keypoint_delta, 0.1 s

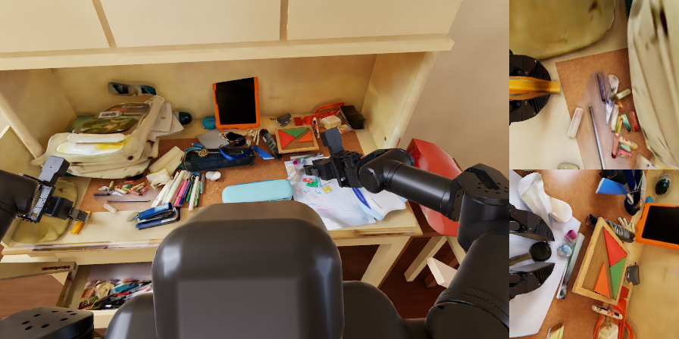R 173 787 735, -39 64 66, 86 0 51, 32. L -550 782 536, 9 93 35, 97 0 -25, 17. Camera 803, -2 74 68, 100 3 0

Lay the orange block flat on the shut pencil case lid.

R500490500529501518475501485 L499482501485500502519500495
